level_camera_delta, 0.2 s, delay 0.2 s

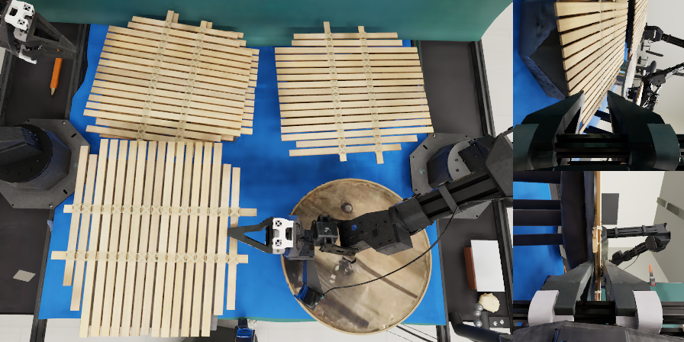R -8 599 29, -100 0 2, 0 -100 0, 7. L -341 622 391, 90 40 -13, 40 -91 -6, 25. Camera 791, 5 97 23, 100 -5 0

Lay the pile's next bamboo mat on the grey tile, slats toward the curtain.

R501477500499500501493 L500500500500500500499
